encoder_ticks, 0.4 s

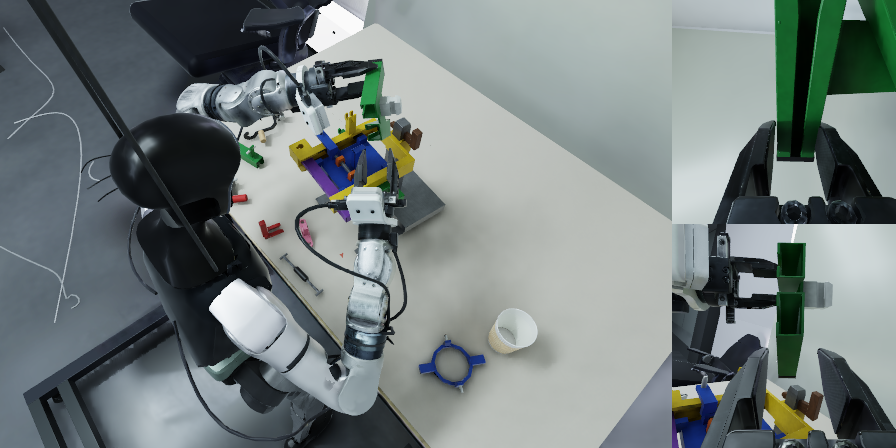R joints -27 -48 -8 -39 56 14 8, 287 -76 333, 62 66 42, 63 -74 23, 33. L joints -90 61 -41 -24 -1 29 -16, 341 0 405, 72 -65 23, 14 -19 -97, 26. Camera -35 -357 824, 34 40 -85, 76 -65 0
1738,1500,1955,1600,2691,2210,2139,33,1023,2744,1587,1776,2033,2377,1869,26

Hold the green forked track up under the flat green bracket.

1808,1576,1980,1582,2547,2088,2166,33,1023,2744,1587,1775,2033,2377,1869,0
